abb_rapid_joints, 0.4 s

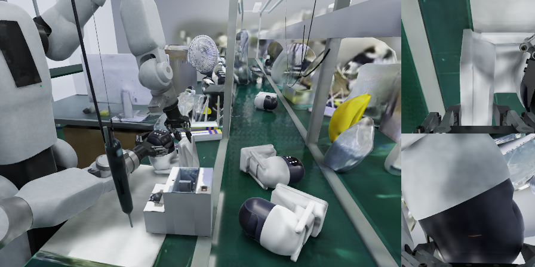R joints -30 75 -66 89 -128 -17 -2, 306 317 146, 22 98 1, -94 21 26, 96. L joints 114 78 -37 -119 -74 32 9, 410 303 144, 22 33 -92, -97 13 -18, 37. Camera 610 -473 517, -16 91 -39, 98 18 0
T_ROB_R: MoveAbsJ [-30.0,75.0,-65.5,89.4,-128.3,-17.4,-2.3], vmax, fine, tool0;
T_ROB_R: g_MoveTo 96.4;
T_ROB_L: MoveAbsJ [113.7,78.4,-37.2,-118.7,-74.5,32.2,9.3], vmax, fine, tool0;
T_ROB_L: g_MoveTo 37.4;

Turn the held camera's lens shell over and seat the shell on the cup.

T_ROB_R: MoveAbsJ [-29.9,74.8,-65.7,89.6,-128.3,-17.4,-2.5], vmax, fine, tool0;
T_ROB_R: g_MoveTo 101.8;
T_ROB_L: g_MoveTo 0.0;
